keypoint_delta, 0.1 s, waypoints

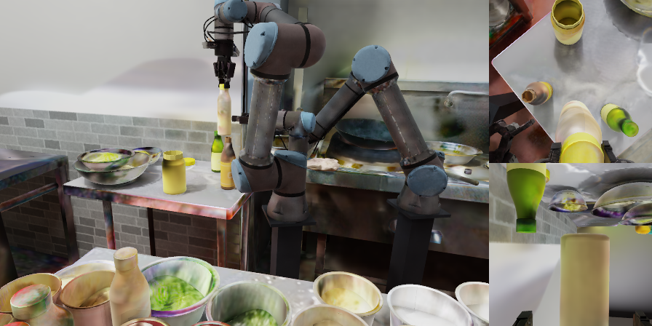R -29 217 1373, -91 0 42, -42 0 -91, 88. L -82 93 1393, 0 100 0, -54 0 84, 38. Camera 539, 0 29 96, 100 -1 0

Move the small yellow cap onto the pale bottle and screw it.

R495499499500500500500500499 L504494498520500468478500533
